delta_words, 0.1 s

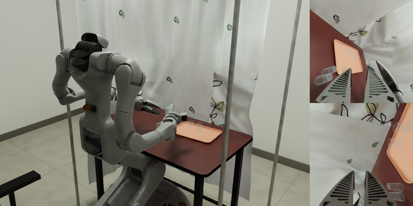R 114 710 1837, 12 7 99, 10 99 -8, 32. L 28 734 1877, 94 30 -16, 20 -86 -46, 46. Camera 890, 0 34 94, 100 0 0

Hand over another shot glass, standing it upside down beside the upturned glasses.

R left 2 down 4 near 5 tipaway 3 cw 2 tipleft 4 close 2 L right 12 up 13 near 5 tipnear 16 ccw 4 tipright 8 open 2
